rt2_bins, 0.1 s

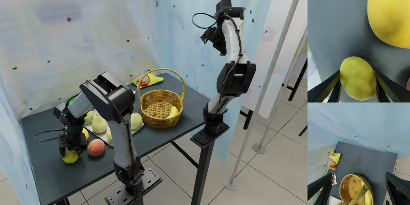R 154 -373 369, 49 -46 -74, -87 -23 -43, 91. L 296 349 39, 19 29 -94, -21 -92 -33, 55. Camera -384 459 719, 62 -53 -58, -65 -76 -1

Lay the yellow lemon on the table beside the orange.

0 128 128 128 128 128 128 17 128 128 128 128 128 128 142
